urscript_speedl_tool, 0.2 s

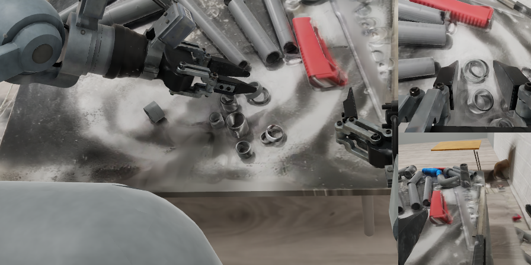R 77 583 412, 0 29 96, 100 3 -1, 101. L -106 670 515, 81 59 3, 25 -29 -92, 38. Camera 699, -21 82 54, 97 25 0

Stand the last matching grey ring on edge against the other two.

speedl(in_tool([0.000, 0.000, 0.000, 0.00, 0.00, 0.00]), a=5) # right
rq_move(0) # right
speedl(in_tool([-0.031, -0.015, 0.023, 0.00, 0.00, 0.00]), a=5) # left
rq_move(158) # left
